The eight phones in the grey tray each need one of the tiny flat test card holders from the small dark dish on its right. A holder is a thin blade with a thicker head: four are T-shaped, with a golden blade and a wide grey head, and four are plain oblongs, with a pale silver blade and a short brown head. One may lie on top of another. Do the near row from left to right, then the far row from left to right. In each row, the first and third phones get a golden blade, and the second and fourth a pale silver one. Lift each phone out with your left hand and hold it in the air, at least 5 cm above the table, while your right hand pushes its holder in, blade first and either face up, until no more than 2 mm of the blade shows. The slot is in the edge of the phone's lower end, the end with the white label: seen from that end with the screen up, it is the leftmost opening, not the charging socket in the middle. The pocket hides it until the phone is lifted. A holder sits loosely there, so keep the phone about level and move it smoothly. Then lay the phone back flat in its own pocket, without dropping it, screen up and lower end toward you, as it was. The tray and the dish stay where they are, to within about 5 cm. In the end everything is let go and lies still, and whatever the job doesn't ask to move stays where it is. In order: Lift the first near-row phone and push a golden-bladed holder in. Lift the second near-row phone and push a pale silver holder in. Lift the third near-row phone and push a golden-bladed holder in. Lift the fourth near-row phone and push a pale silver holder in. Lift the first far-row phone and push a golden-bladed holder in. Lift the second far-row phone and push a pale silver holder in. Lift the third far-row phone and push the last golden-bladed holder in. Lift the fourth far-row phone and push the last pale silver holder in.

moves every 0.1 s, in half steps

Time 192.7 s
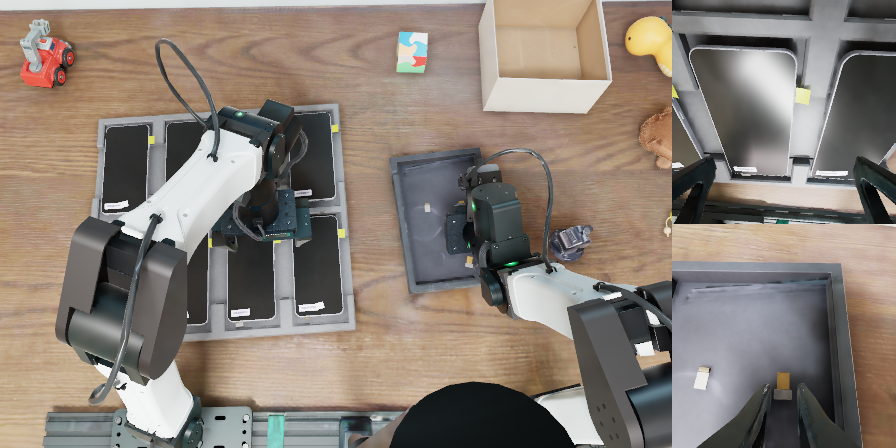C570 R548717335493571570599500510020 L468706315498598479600504509091

L438472549513506496500
L427474556513506496500
L438476547510506498500
L438482545508508499500
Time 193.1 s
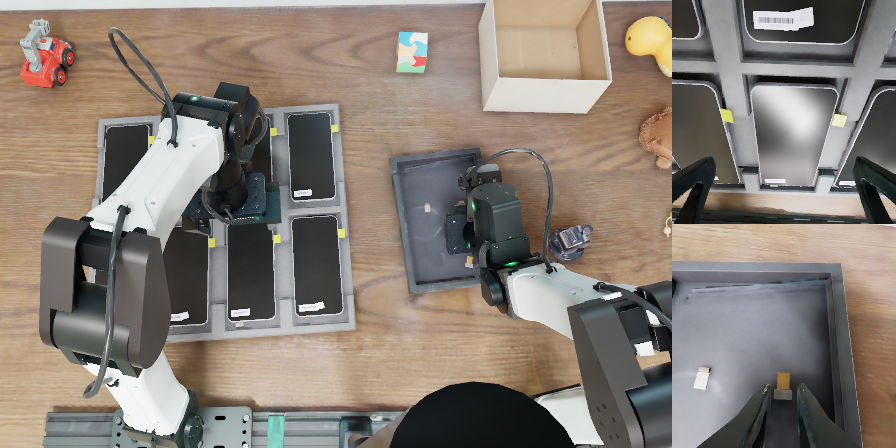C570 R548717335493571570599500510020 L458704322500599483600502509091

L433488544506506499500
L422492547504506499500
L435490539
L437490539504506501500
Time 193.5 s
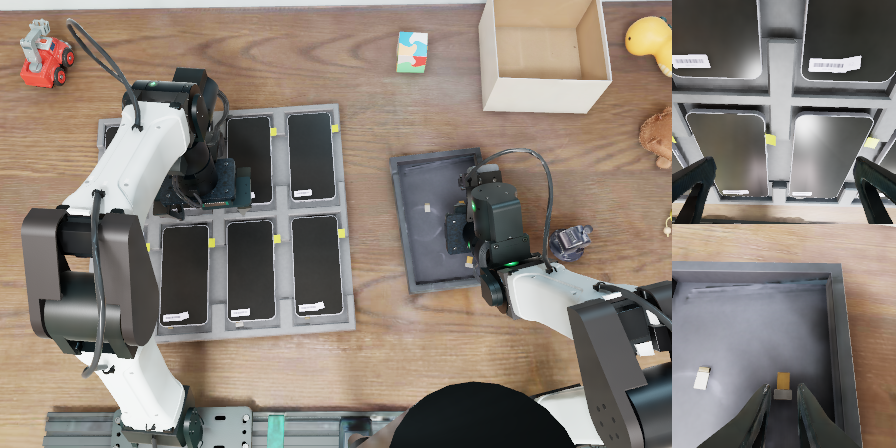C570 R548717335493571570599500510020 L447705328501599484600501509091

L433490542504506501500
L422492547504504501500
L434492536
L434490536504506501500
